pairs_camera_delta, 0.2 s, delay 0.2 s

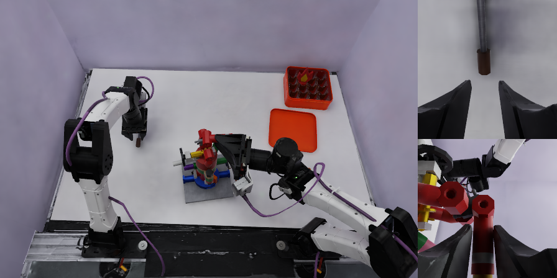R 27 10 793, -98 -14 10, -1 -52 -85, 24. L -269 -11 1060, -8 33 94, 100 0 8, 32. Camera 965, 0 -51 -86

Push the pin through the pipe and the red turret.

R: position x=+0 y=+0 z=+0 rotation rx=-0.1 ry=+0.0 rz=+0.0 grip=-24 | L: position x=-1 y=+2 z=+12 rotation rx=+1.5 ry=-0.2 rz=+0.7 grip=-1
